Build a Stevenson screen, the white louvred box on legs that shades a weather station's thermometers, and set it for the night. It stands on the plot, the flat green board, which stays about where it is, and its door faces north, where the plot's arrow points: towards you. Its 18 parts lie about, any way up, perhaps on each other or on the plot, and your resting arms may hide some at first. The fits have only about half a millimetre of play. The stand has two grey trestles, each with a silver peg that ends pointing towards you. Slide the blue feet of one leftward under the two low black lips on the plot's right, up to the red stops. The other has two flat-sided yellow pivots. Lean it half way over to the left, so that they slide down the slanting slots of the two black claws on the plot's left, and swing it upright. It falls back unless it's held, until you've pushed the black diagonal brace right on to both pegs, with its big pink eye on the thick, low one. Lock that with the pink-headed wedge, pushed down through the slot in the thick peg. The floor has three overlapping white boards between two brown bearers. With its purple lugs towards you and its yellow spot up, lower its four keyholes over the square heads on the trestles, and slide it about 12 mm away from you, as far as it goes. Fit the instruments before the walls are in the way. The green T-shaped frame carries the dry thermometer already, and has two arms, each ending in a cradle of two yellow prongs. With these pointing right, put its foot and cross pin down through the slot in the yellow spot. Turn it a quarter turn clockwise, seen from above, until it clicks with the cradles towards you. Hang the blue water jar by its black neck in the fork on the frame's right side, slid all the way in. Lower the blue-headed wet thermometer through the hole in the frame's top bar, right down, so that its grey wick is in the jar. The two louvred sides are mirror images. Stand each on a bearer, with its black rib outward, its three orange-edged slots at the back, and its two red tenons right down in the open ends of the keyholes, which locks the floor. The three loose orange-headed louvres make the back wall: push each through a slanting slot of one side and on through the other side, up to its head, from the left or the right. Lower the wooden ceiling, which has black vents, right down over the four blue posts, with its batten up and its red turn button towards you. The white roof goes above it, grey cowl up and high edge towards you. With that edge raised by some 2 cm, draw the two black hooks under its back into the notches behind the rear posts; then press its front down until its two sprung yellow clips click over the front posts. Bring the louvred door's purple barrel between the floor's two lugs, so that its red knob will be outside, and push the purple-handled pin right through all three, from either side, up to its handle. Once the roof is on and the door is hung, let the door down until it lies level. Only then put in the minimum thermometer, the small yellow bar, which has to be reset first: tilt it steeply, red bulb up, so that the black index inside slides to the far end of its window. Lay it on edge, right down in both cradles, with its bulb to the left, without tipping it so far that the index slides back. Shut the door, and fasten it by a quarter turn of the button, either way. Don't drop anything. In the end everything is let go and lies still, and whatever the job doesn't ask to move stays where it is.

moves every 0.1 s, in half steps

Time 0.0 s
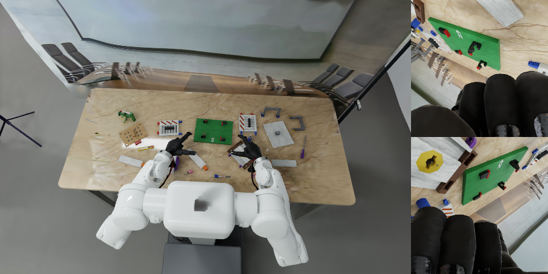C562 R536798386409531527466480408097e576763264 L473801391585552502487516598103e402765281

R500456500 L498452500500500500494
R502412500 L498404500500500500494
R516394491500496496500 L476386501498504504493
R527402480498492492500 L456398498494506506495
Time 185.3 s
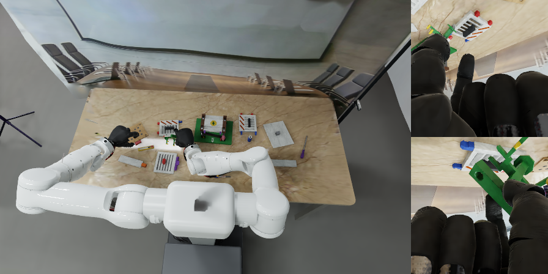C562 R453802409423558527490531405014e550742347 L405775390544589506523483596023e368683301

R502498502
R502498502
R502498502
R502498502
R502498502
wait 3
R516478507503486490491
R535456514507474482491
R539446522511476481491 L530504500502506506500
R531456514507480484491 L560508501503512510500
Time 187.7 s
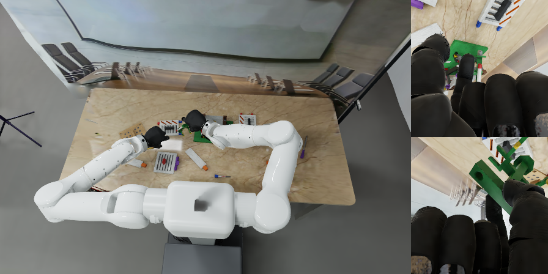C562 R471779415441581502546536418014e568704355 L442782390520598502553488584023e366716300

R531464516507482486491 L582500503506514508500
R521480511503490490491 L554498501502508504500
R519484513503490490491 L556496501502510504500
R523484509505484488491 L562504503505512510500
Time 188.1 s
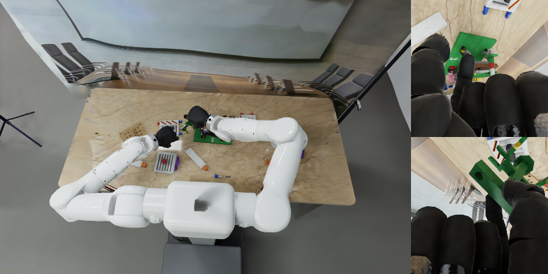C562 R475774417447585499557534425014e570697354 L453783391513599503559490580023e371730303

R531474518507482486491 L580504502504516508500
R521484513503490490491 L554500501502510504500
R521488513505490490491 L552500503502510506500
R525492509505484488491 L560508503503512512500
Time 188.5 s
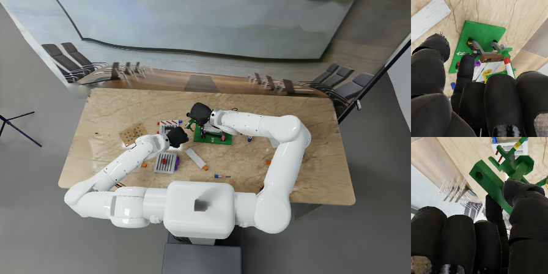C562 R480771419455589496567531433014e570692353 L464784391507600504567493574023e377741309

R529486516505482486491 L578506500505516510500
R517490513504490492491 L550502501502510506500
R517492511506490492491 L550502501502510506500e539534526
R520498507505482488491 L560508503503512512500e552538535
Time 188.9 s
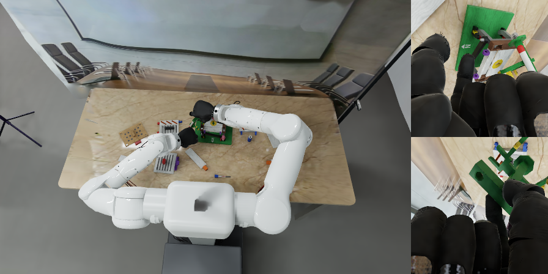C562 R484769421463593495576527441014e570689353 L476786391500600506573496568023e386748316

R527494515505482486491 L580508498503516510500
R517496511503490490491 L550502501502510506500
R517498511503490490491 L548504501502508506500
R521500509505482488491 L558510503503512512500
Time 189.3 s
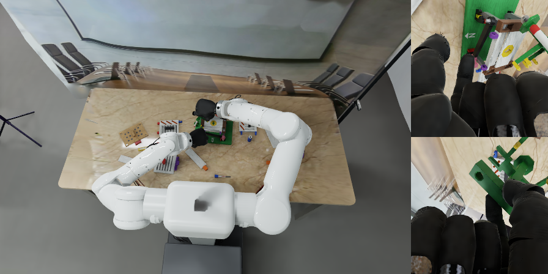C562 R488769422470595493582523448014e569687353 L485787392494600508578499563023e394753322

R527498515507482486491 L578508498503516512500
R517500511504490492491 L548502501502510506500
R523500511503484488491 L518500501
R535504512505474480491 L500500502
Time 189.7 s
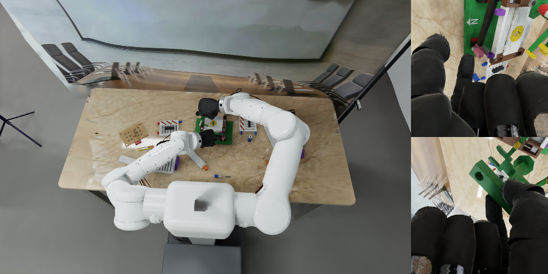C562 R493769424481598493591515462014e566686353 L495788391490599510582503557023e402755328

R541502522509474477491
R541500524509474479491
R537502520507474480491
R531506516507478482491
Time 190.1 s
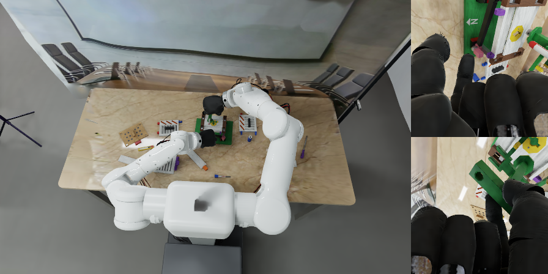C562 R501769428497600497598503481014e561686355 L495788391490599510582503557023e402755328

R521508509503486488491
R512514505502494494491
R506520502
R504522500500496498491
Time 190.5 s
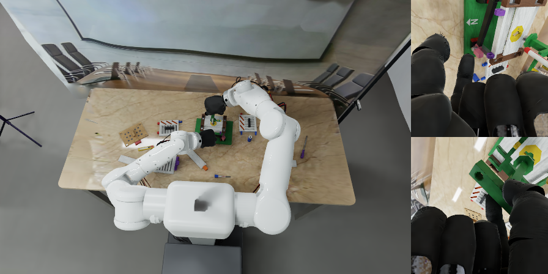C562 R504771429501600499599499486014e559688356 L495788391490599510582503557023e402755328

R504520500
R502518500500498498491
R502518500500496496491
R502516500
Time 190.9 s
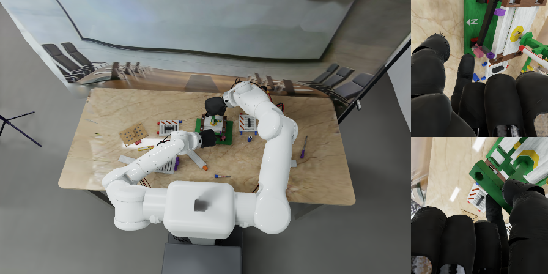C562 R504774430503600499599497488014e558690356 L495788391490599510582503557023e402755328

R502510498
R502506498
R500504498
R500504498
R500504498
R500504498
R500504498
R500504498
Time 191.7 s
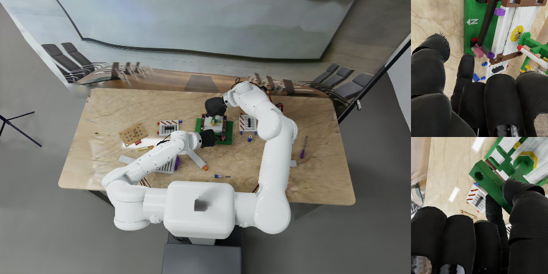C562 R505774429503600499599497489014e557690357 L495788391490599510582503557023e402755328

hold
hold
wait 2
R498504500
R496508502498502502491
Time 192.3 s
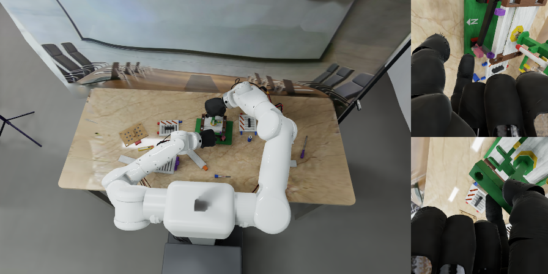C562 R504775429503600499599497489014e557691357 L495788391490599510582503557023e402755328

R498508502
R500506500
R498506500
R498506500
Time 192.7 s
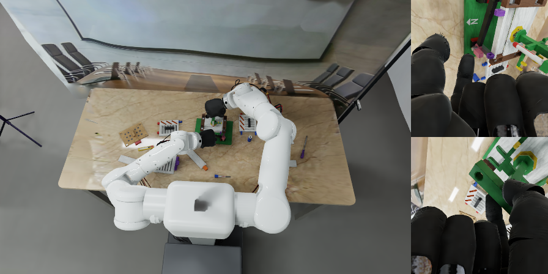C562 R504777429503600498599497488014e557692357 L495788391490599510582503557023e402755328

R498510502
R498510502
R500510500
R500508500
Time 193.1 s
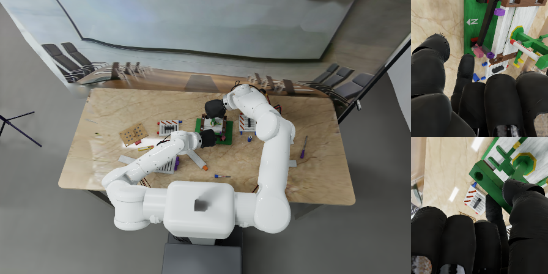C562 R504779429502600498599497488014e557694357 L495788391490599510582503557023e402755328

R500504502
hold
R500500500
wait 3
R500500500500514500491
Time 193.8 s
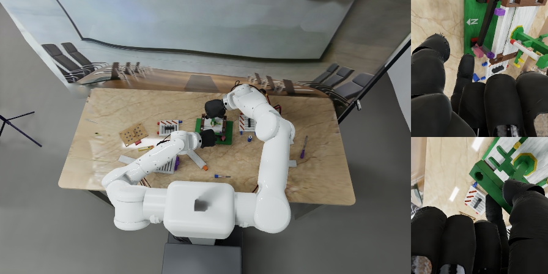C562 R504779430502600499599498486014e557693357 L495788391490599510582503557023e402755328

R500500500502526500491
R502500496502530500491
R502500494500530500492
R500500494500530500492
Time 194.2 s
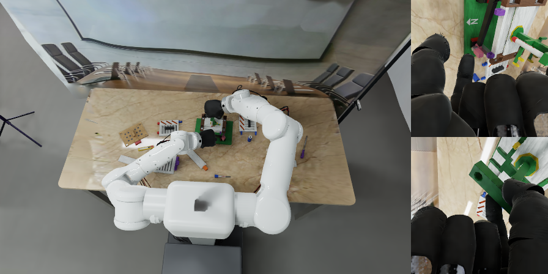C562 R504779430502600500593498464013e562689355 L495788391490599510582503557024e402755328

R500500496498532500492
R500500496498530500492
R500500498500530500492
R500500498500532500492
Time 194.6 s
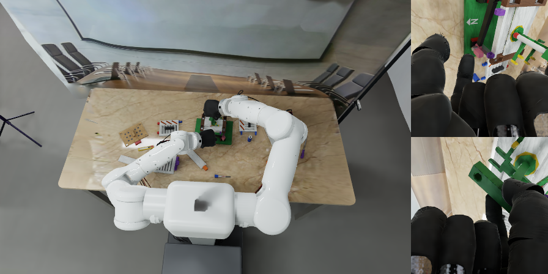C562 R504779430502600499582498443013e565686354 L495788391490599510582503557024e402755328

R500500498500532500492
R500500498500530500492
R500500498498530500492
R500500498498530500492
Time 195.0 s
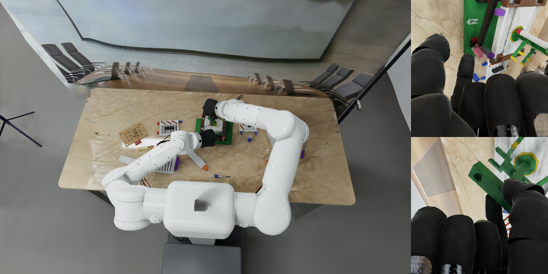C562 R504779430501600498567498426013e565684353 L495788391490599510582503557024e402755328

R500500498500530500492
R498500498500532500492
R498500498500532500492
R498500498500530500492
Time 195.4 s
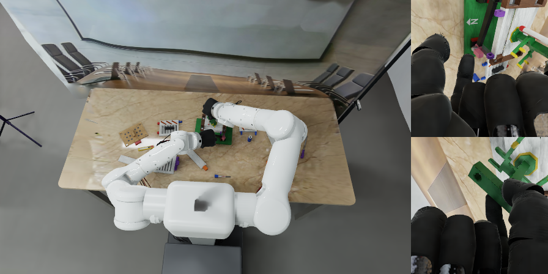C562 R504779430501600498547498412013e564684354 L495788391490599510582503557024e402755328

R496500498500530502492
R496500498500530502492
R496500498500530500492
R494500500498530500492
